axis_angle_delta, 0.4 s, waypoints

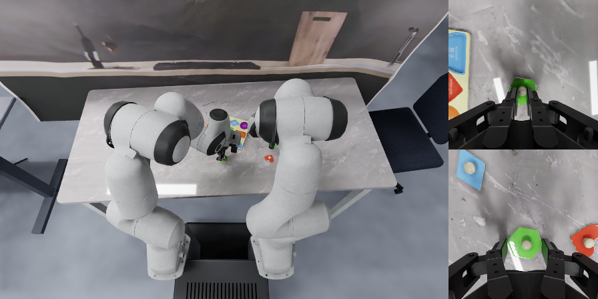R 466 -267 21, -1 -1 -100, -95 32 0, 46. L 385 -10 32, -1 -1 -100, -98 19 1, 12. Camera -198 -43 1121, 49 2 -87, -1 -100 -2

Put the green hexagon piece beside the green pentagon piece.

right position: -0.3 0.1 0.5; rotation: 0.35 0.00 0.94 1.7; gripper: 4.6
left position: 0.7 -0.3 -0.9; rotation: 0.58 -0.63 0.51 0.9; gripper: 0.0
